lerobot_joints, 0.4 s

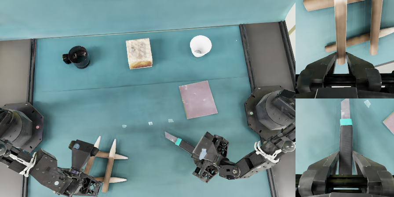R joints 43 8 45 -52 44 119, -121 -172 34, 35 44 -83, 81 -59 3, 26. L joints -38 5 36 0 48 -106, -191 223 48, 0 -1 -100, -37 -93 1, 16. Camera -184 -9 965, 28 -1 -96, -7 -100 -1
{"right_j1.pos": 43.2, "right_j2.pos": 8.2, "right_j3.pos": 45.1, "right_j4.pos": -51.8, "right_j5.pos": 44.3, "right_j6.pos": 119.1, "right_grip.pos": 40, "left_j1.pos": -37.7, "left_j2.pos": 4.7, "left_j3.pos": 36.3, "left_j4.pos": 0.1, "left_j5.pos": 48.5, "left_j6.pos": -106.2, "left_grip.pos": 25}

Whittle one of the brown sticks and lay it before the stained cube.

{"right_j1.pos": 34.0, "right_j2.pos": -4.3, "right_j3.pos": 38.4, "right_j4.pos": -36.5, "right_j5.pos": 49.8, "right_j6.pos": 90.2, "right_grip.pos": 0, "left_j1.pos": -34.6, "left_j2.pos": -2.4, "left_j3.pos": 34.9, "left_j4.pos": 2.1, "left_j5.pos": 52.8, "left_j6.pos": -106.1, "left_grip.pos": 0}
